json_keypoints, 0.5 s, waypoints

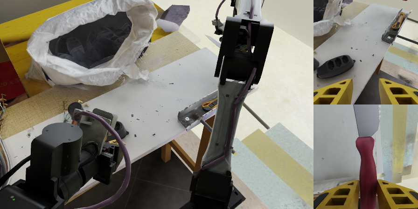R 292 -611 87, 1 -12 -99, -12 -99 12, 19. L 190 -99 192, 44 -75 -50, -86 -51 1, 29. Camera -123 2 701, 51 -37 -78, -59 -81 0
{"right": {"points": [290.7, -596.4, 206.3, 294.1, -591.4, 84.8, 289.3, -630.3, 89.5]}, "left": {"points": [137.0, -9.5, 251.2, 168.8, -111.8, 191.8, 210.9, -86.8, 191.6]}}

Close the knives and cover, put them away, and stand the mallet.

{"right": {"points": [266.8, -546.8, 207.6, 271.6, -545.1, 87.2, 256.9, -558.7, 88.1]}, "left": {"points": [137.0, -9.4, 251.1, 168.4, -112.0, 191.7, 211.3, -86.4, 191.4]}}
